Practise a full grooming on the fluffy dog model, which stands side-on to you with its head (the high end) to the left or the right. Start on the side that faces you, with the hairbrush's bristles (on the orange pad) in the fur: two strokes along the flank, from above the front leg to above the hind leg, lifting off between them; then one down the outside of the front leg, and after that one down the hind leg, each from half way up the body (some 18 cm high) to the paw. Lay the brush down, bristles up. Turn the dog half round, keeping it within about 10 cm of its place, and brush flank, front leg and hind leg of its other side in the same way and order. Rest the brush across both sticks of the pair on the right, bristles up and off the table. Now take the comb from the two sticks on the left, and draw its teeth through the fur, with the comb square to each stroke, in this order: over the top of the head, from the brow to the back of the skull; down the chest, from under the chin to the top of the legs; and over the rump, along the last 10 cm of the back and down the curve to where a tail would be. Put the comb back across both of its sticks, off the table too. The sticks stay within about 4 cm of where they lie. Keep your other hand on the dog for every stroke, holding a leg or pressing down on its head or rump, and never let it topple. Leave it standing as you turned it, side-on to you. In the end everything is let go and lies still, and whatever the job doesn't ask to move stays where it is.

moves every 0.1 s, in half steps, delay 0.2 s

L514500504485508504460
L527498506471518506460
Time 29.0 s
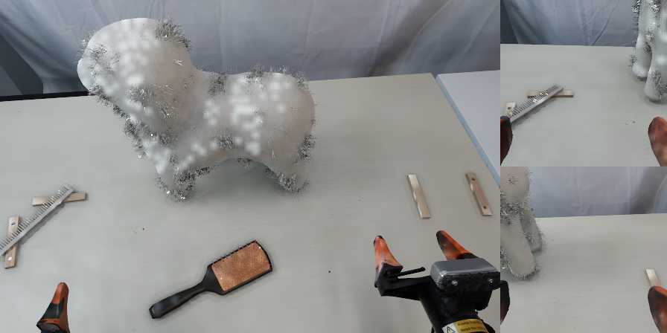C556 R570631308490524597599508508099 L426630287495527596600497506100

L553510512452534511469
L575522515439546513489
L587546511433554518500
L594560506432558520500
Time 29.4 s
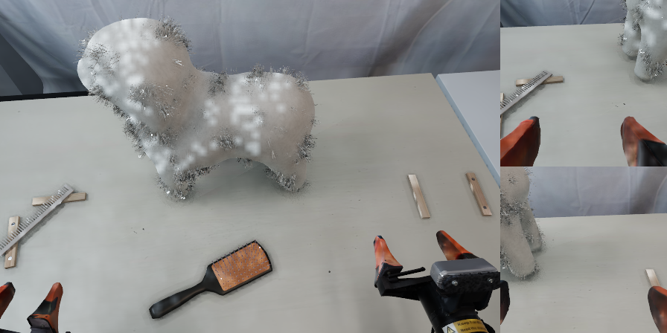C556 R570631308490524597599508508099 L431631288504544590600501495056

L599566502436562523500
L605562503440566524500
L614558508450572523500
L619558513456576524500
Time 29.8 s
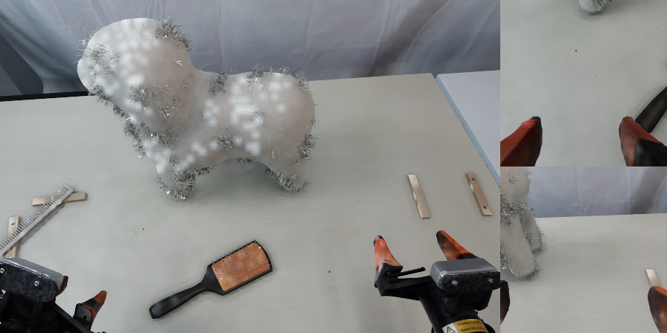C556 R570631308490524597599508508099 L445641289521575562592505462055

L620556520467574521500
L616554521475570519500
L597546516482558514500
L579538512488546510500
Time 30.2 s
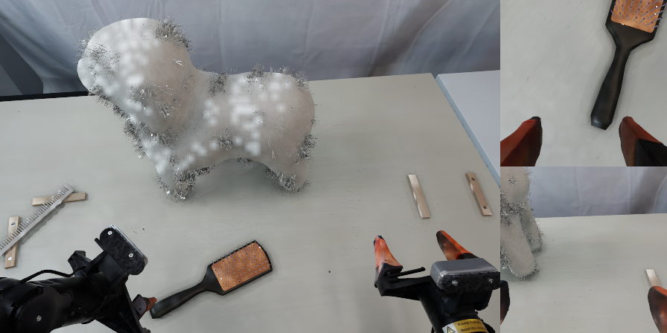C556 R570631308490524597599508508099 L464651292528591531569503427055

L548522503493528505500
L525512496496514501500
L511504494496506499500
L507502495
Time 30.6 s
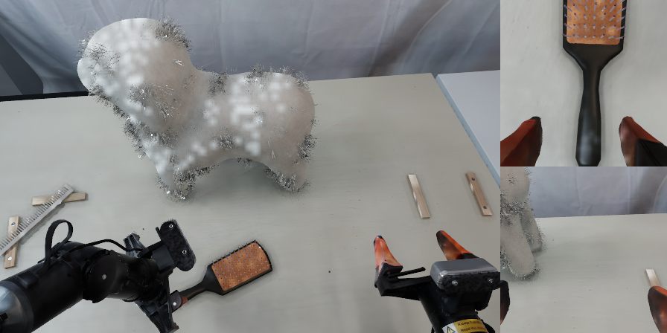C556 R570631308490524597599508508099 L474656295528594519549502413055

L507502495
L507502495
L505502495
L503502496
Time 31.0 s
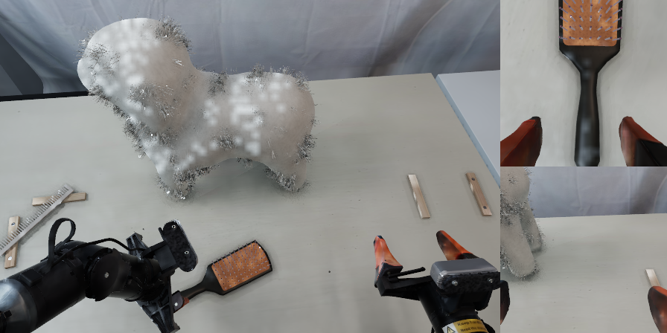C556 R570631308490524597599508508099 L475656295529594518548502412055

hold
hold
hold
L504524499
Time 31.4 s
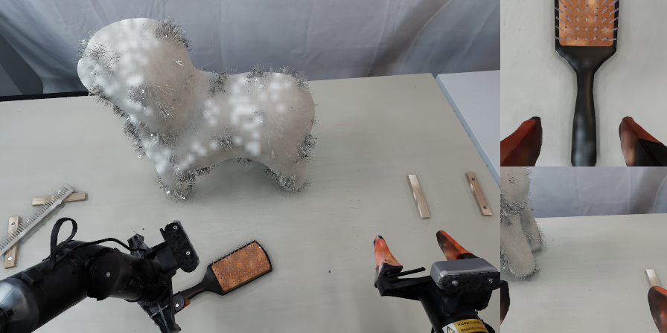C556 R570631308490524597599508508099 L476657294529594517548501412055

L507548495500498502500
L508558501
L507558507
L507546509
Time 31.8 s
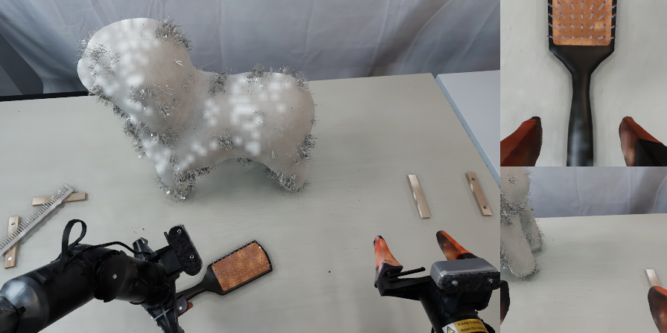C556 R570631308490524597599508508099 L477661293529595515548500412055

L503538508
L499534504
L497532504502500498500
L496522501
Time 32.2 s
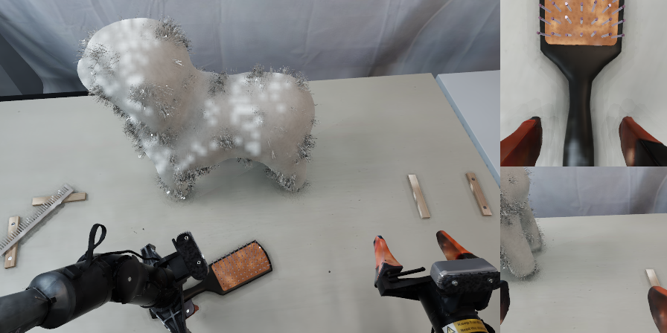C556 R570631308490524597599508508099 L478668294529595515548500412055

L496512501
L494506501
L492504503
L492504501502498502460
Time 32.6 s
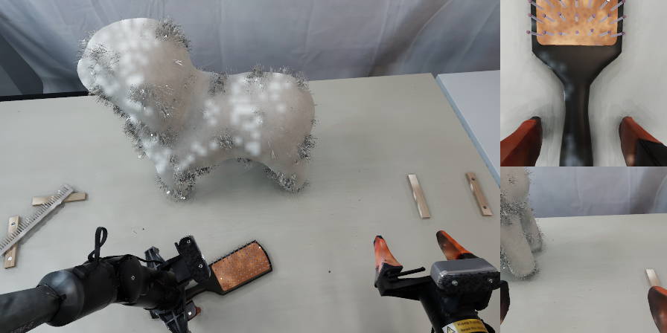C556 R570631308490524597599508508099 L479671294530594515547499412055

L492504501502498502460
L492504501502498502460
L494502501502500502478
L496502501502500502478
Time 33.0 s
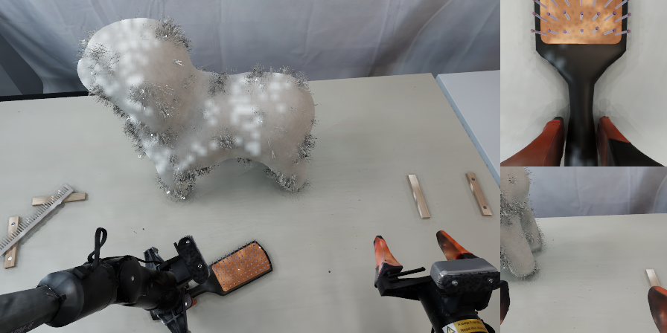C556 R570631308490524597599508508099 L479671294530594516547500412022

L496502499500498500478
L496502499
L496502499
L496502499
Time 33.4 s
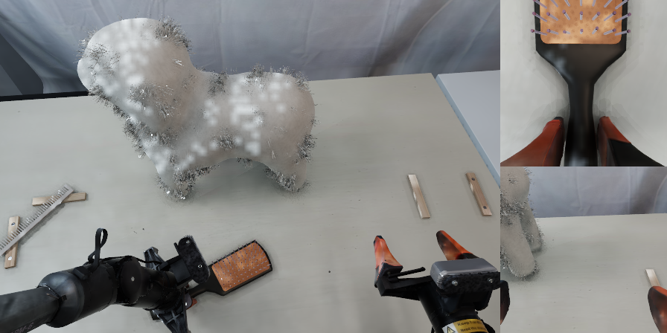C556 R570631308490524597599508508099 L479671294530594516547500412022

L496502499
hold
hold
hold
hold
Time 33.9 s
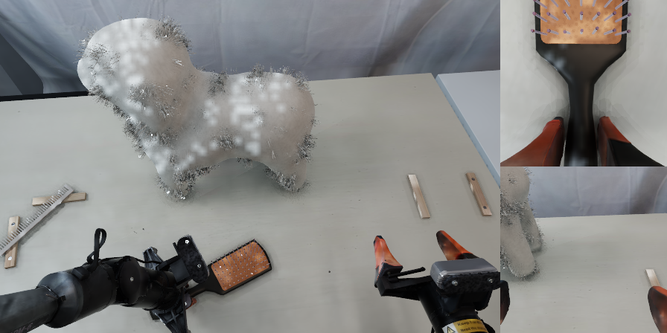C556 R570631308490524597599508508099 L478671295530594517548500412022

hold
L492482497501504504490
L486464496503506508490
L481416491503506507490
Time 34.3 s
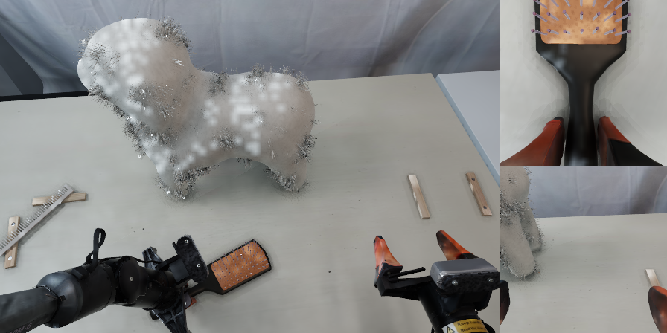C556 R570631308490524597599508508099 L478671295530594517548500412022

L485372490504506503490
L520376503489470480490
L549402513473434462490
R490488503490498513500 L566430520463412450490
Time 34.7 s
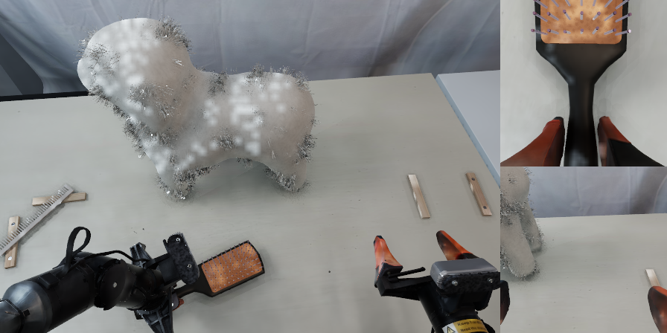C556 R570631308490524597599508508099 L474661292526595516546502411022

R479476503478498525500 L572440521457406447490
R459474506461496545500 L568440520455412451490
R445480506449496559500 L564438519452420453490
R431494504439500570500 L560430519452426453490
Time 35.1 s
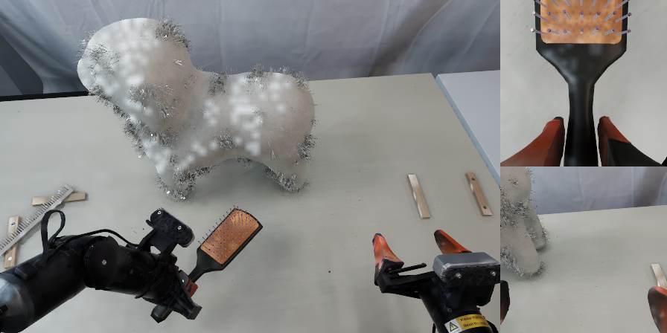C556 R568629308487530595599515508099 L481651295540591513577474442022

R423504503437502574500 L560424519450428452490
R419504502436508576500 L562420515448432452490
R417500502436512576500 L563418513444436451490
R417492504436518576500 L563414513442440451490
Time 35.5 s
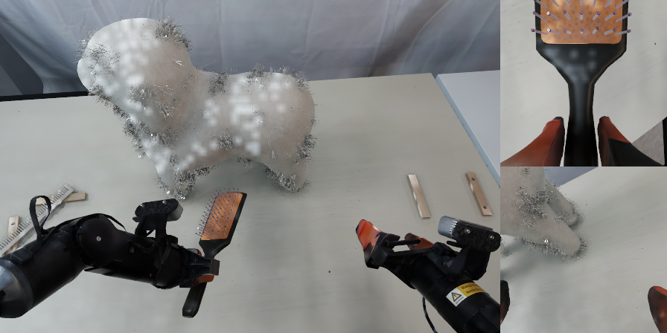C556 R557628309471551581586551498099 L489644298555583511584446489022

R416488506437520574500 L560408515441442449490
R414482506437520574500 L556400518439444449490
R414480506437520572500 L553396524439446447490
R413478503433520569500 L551392524437450446490
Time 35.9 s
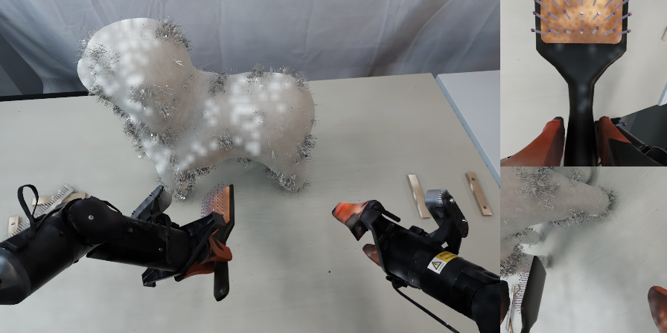C556 R544626309454561565557576468099 L496634301569571510564433537022

R413478503430522567500 L549390521433454444490
R413480503426520562500 L544394517435462446490
R413482503425520560500 L540398514439468449490
R419478500421520555500 L535412509451478459490
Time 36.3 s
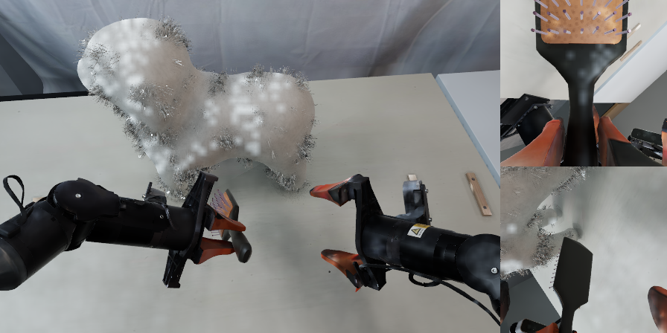C556 R531623310438561548522573435099 L501622306583555512529441576022

R424474497419522555500 L529422506463486464490
R426490505446512537500 L522440501479494477490
R425512513475500521500 L517454496490500484490
R428532520495494507500 L513462494497504490490
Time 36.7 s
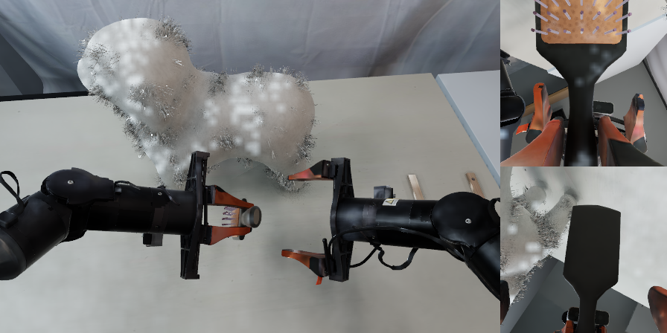C556 R519620312425558532494543410099 L505614309590542513505461592022

R433540529504496501500 L513464494501506490490
R442540524505500497500 L513466494501506490490
R451538519 L513466494503506490490
R470524512 L511472494503504492490
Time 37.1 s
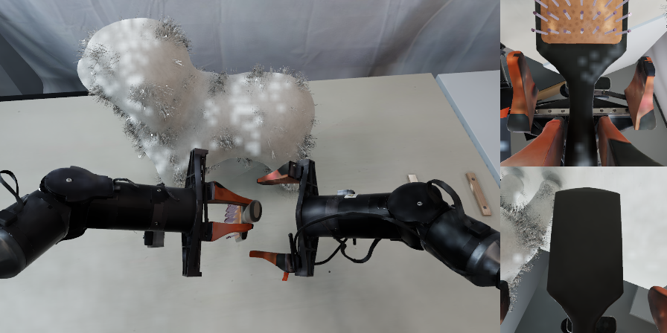C556 R507626314422557526494535407099 L505612309590541513503464593022

R484510510 L507482493
R492502503 L505490495
R494502501 L503494496
R496500501 L503494496
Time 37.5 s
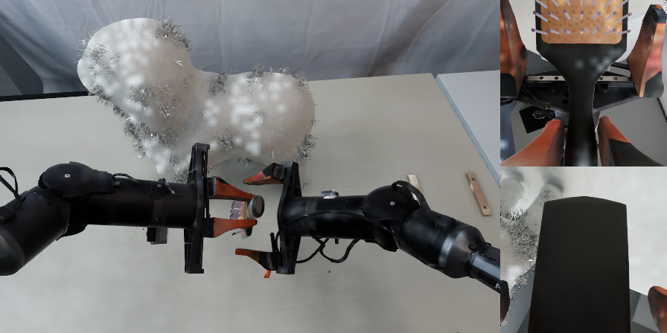C556 R503630316423557528493537407099 L506609309592537512503463593022

R496500501 L501496496
L500496498
hold
hold
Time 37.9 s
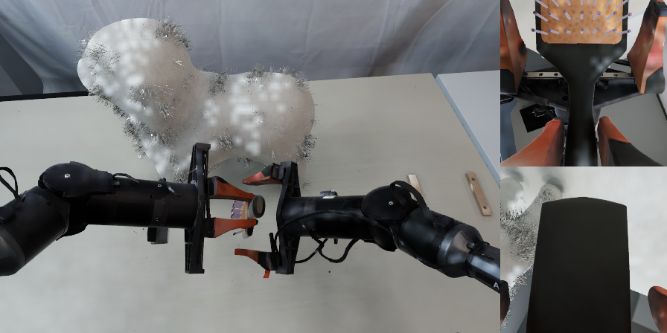C556 R503630316423557528494537407099 L506609309592537512503463593022

hold
hold
R500500500500500498460
R500500500500500498460
R500502500500500498460
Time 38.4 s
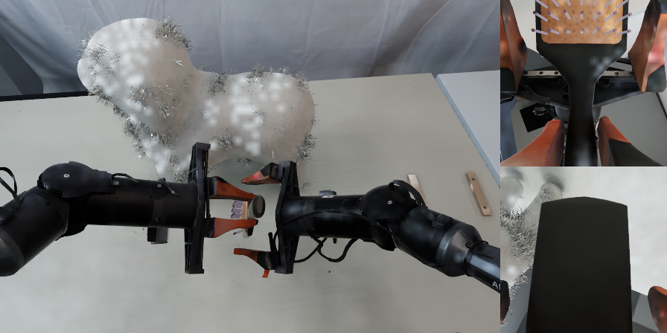C556 R502630316423557528494537407092 L506608309592537512503462593022

R502504498498500500460
R502502498498500500460
R502502498498500500460
L500500500500500500533
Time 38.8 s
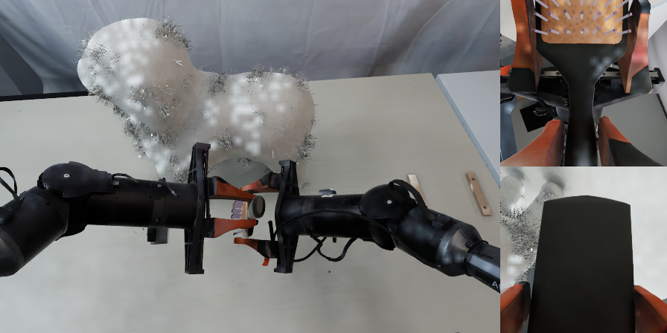C556 R502630316423557528494537407068 L506608309592537512503463593022

L500500500500500500533
L500502500500500500526
L500504500498500502507
L500506500
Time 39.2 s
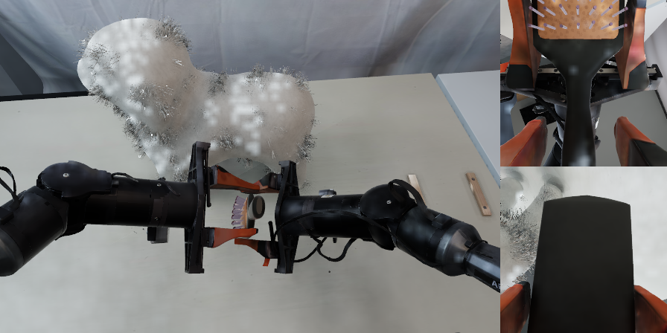C556 R502630316423558528494537407068 L506608309592537512503462592051

L500504500
L500506500
L471494490495500505500
L444480482495500509500
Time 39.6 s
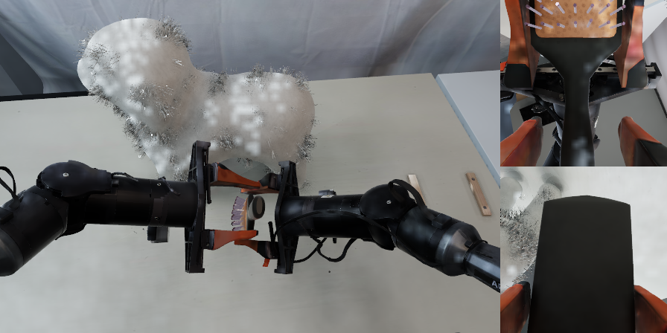C556 R502630316423558528494537407068 L506608309592536512503462592054

L404470490499488520505
L379468501504478531505
R492500499511488494490 L401462542539482536500
R486498498524476487490 L431458575573494539500
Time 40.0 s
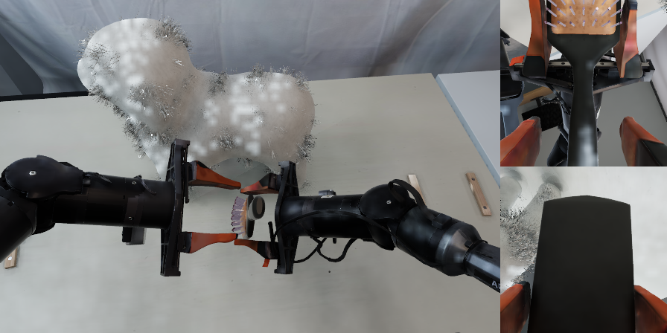C556 R502630316423558527494537407068 L497604307590542514503463593057

R476496499540456477490 L465460588591514540500
R470494500552444473490 L483464587595524540500
R466492499559436470490 L484472585587528543500
R466496499561434468490 L480478584580528546500
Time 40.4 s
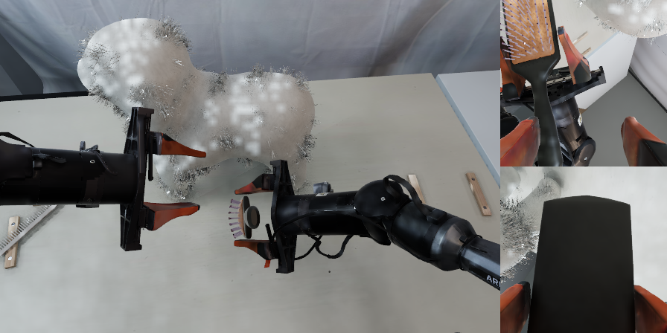C556 R501630316424560524510547412068 L487596315581550530513434574058

R468496497563432469490 L471478585576526549500
R470498498563430469490 L465476586575526551500
R472498498561430470490 L462468581575526553500
R472500498561430470490 L465462574573526553500
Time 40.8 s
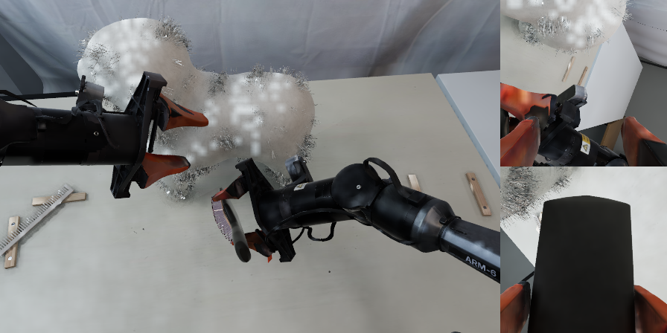C556 R496630315427566517547566441068 L486590326575553539542416534058

R474502498561428470490 L471448560575528553500
R474504498561428470490 L479436549575530553500
R475504502561428470490 L478434553575528555500
R477504505559428470490 L477438559573526557500
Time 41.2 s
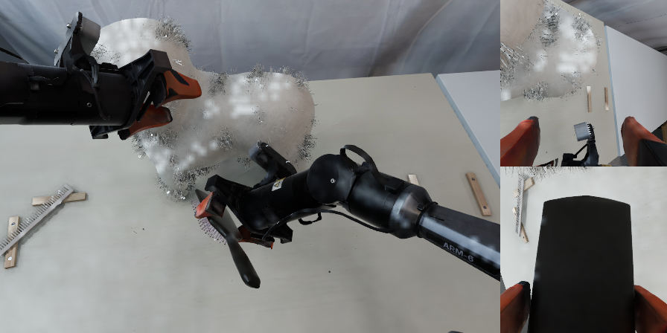C556 R492632313433574509572568486068 L482582336568555549566426491058

R479504507559428470490 L475446575572524559500
R478504511559428470490 L475452587570522561500
R480502513559428470490 L471472605565520564500
R479500517559428470490 L465488616563518568500
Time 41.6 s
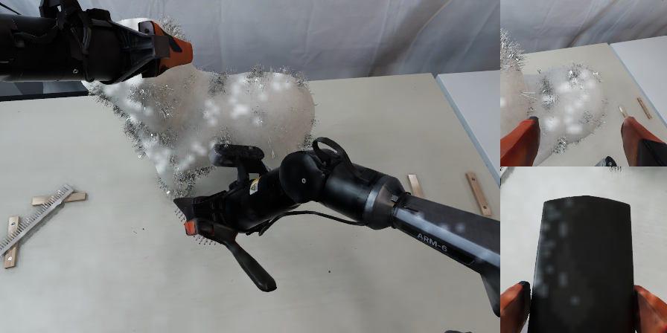C556 R489634313443582507578551535068 L479571345560551561580460455058

R479498517557426470490 L460510609551516568500
R477498517557426470490 L453524600541516567500
R474490523559428470490 L458526569526514554500
R473484532561428470490 L464524541516514545500
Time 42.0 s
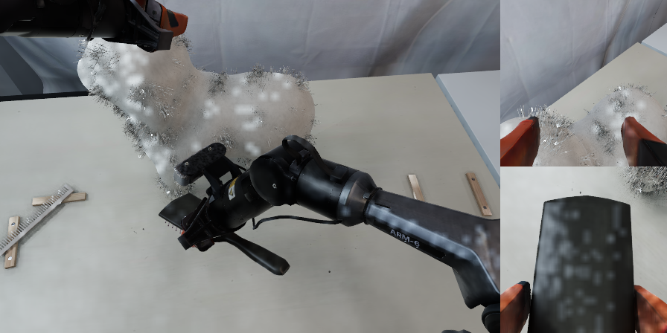C556 R487635314454588511562523575068 L476569361551550570578506438058

R470478542561430470490 L477514521506508527500
R467478546561432468490 L484508512504502513500
R464484537559432466490 L488504510
R463488531558432462490 L488504510
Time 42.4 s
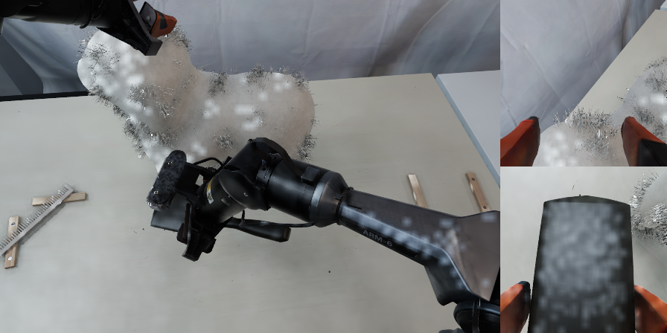C556 R483634318464591521528489595068 L472572367546555570569528433058

R466494523555432457490 L488500510
R469498518551432453490 L488500510
R471490518552434451490 L491500509
R471480520552436449490 L493500507
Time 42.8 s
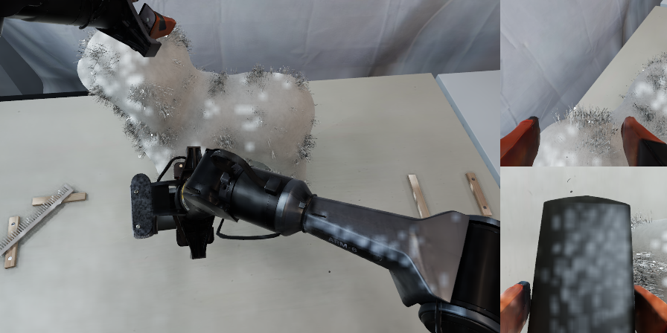C556 R479635323474590535486461591068 L471573367545555570568529433058

R461458531557436454490 L497500504
R450442541563436459490
R445434545560442464490
R445434545558448466490
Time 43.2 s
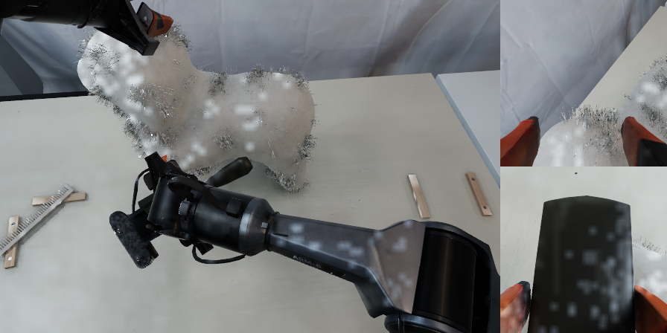C556 R475633326484585550444450566068 L470573368544554571569529434058

R458448536545462470490
R467458530536472473490
R479472517522484485490
R487478508515490494490
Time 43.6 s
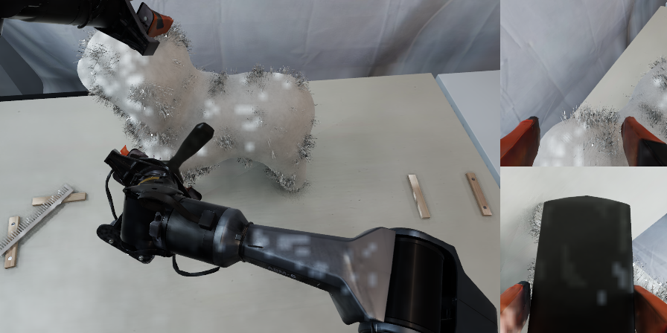C556 R467626332483572567420450534068 L470573368544554571569530434058

R492482503508494499490
R492484503506496501490
R492486501506496501490
R492486501506496503490
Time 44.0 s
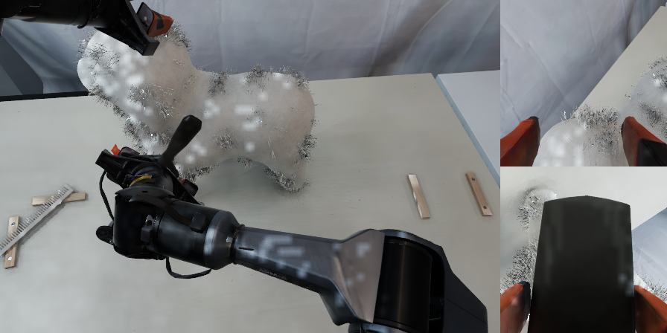C556 R466624334484569570416453527068 L470573368544554571569530434058

R492486501
R494490501
R496492501
R496492499
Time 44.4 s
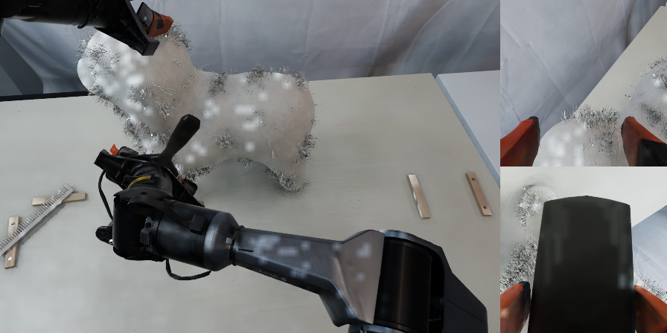C556 R466624334484568571416453526068 L470573368544554571569530434058

R496494499
R496494499
R498494500
R500496500
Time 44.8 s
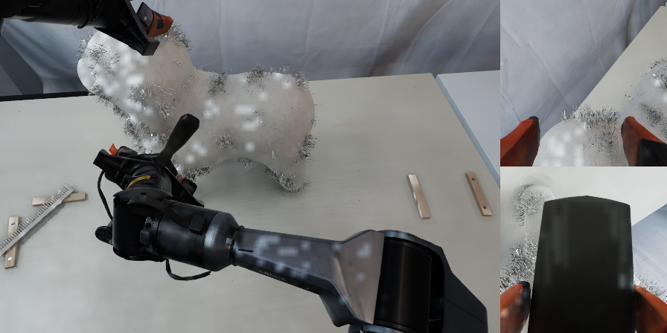C556 R466624334483568572416452525068 L470573368544554571569530434058

hold
hold
hold
hold
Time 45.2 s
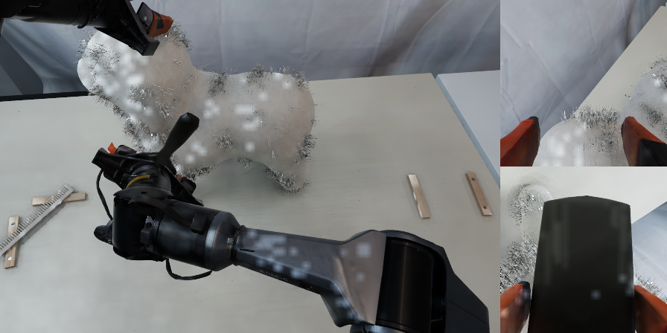C556 R465623334482567572416452525068 L470573368544554571569530434058

L500534500489502504500
L500570500480504509500
L500570500485504508500
L500560502489504504500
L500538502
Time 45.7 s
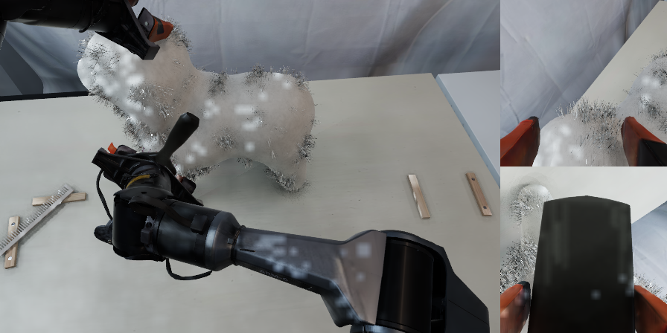C556 R465623334482567572416452525068 L470577368544558569568528433058

L502524500502502498500
R500500514501496496490 L502534500
R500498526501490494490 L502542502
R494498542503486496490 L502540502
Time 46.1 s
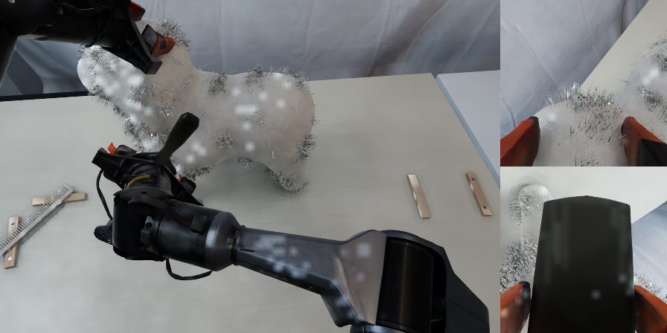C556 R465623334482567572416452525068 L470581368544558569568529432058

R490498557504486501490 L502540502492502503500
R506502541499484492490 L502540502492502503500
R523508520495482479490 L500540502490502503500
R547510507491478466490 L502540500490502503500
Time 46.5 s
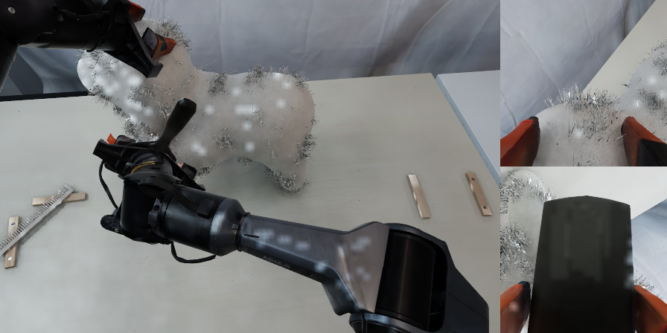C556 R464622339478566571413453516068 L470581368544555570568530433058

R566510506488474460490 L502540500489502504500
R583500510492474454490 L502538500490502503500
R593490514498474455490 L500536500490502503500
R599484516506482460490 L500534500490502503500
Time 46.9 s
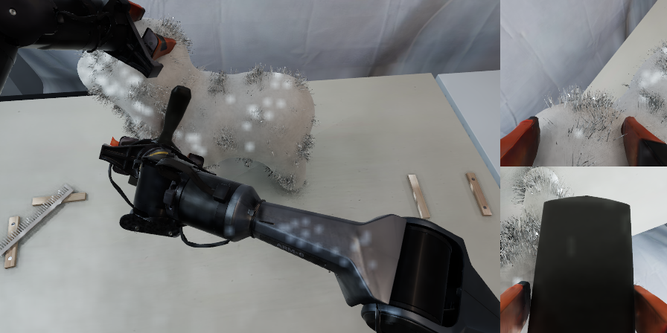C556 R468622339477572566406467503068 L470582368544555571568530434059

R599486516511488465490 L500530500490502503500
R594494518512498473490 L500530500490500503500
R592502521513506480490 L500528500492500503500
R590506523511508483490 L500526500492500503500
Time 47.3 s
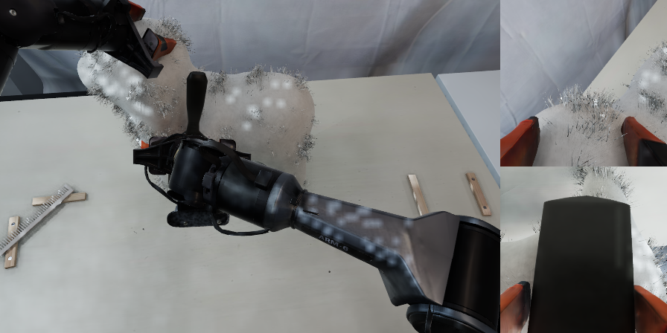C556 R482619340484574566401487491068 L470582368545555571568530434059

R588506523510506487490 L502526500492502503500
R587504525506504489490 L500526500492502503500
R589502527503504490490 L500526500492500503500
R593502530502506488490 L500526500492500503500
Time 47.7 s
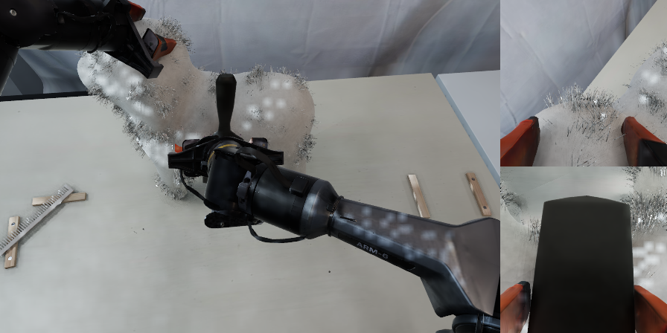C556 R496619341491571569400496492068 L470582368545555571568530434059

R593502530500506486490 L500526500492500503500
R595502528503502476490 L500526500492502503500
R597504526505498466490 L500526500492502503500
R592506521508494459490 L500524498492502503500
